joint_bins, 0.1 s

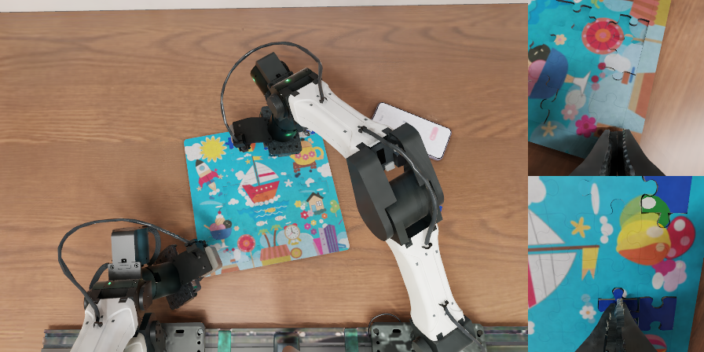R joints 32 137 106 -53 -9 -68, 397 25 20, 1 19 -98, 98 17 4, 0. L joints 2 55 4 -21 38 61, 138 157 20, 28 -60 -75, -90 -43 1, 0. Camera 27 30 890, 33 1 -95, 0 -100 -2

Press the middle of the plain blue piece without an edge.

128 124 129 127 127 128 0 127 127 128 128 128 127 0
